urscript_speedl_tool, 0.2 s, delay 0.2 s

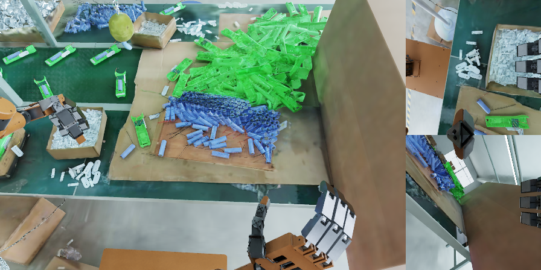R 212 726 251, 2 34 94, -100 0 2, 114, tips -129 -30 147, -226 -162 111, -204 -195 108, -176 -221 96. L -452 721 484, 41 69 -60, -68 67 32, 114, tips -132 41 141, -207 171 111, -182 201 110, -152 224 99. Camera 884, -2 83 56, 100 3 0

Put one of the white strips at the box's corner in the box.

speedl(in_tool([0.000, 0.000, 0.000, 0.00, 0.00, 0.00]), a=5) # right
rq_move(0) # right
set_thumb([0.000, 0.000, 0.000]) # right
set_index([0.000, 0.000, 0.000]) # right
set_middle([0.000, 0.000, 0.000]) # right
set_ring([0.000, 0.000, 0.000]) # right
speedl(in_tool([-0.025, -0.044, -0.039, 0.45, -0.35, -0.66]), a=5) # left
rq_move(15) # left
set_thumb([0.000, 0.000, 0.000]) # left
set_index([0.000, 0.000, 0.000]) # left
set_middle([0.000, 0.000, 0.000]) # left
set_ring([0.000, 0.000, 0.000]) # left
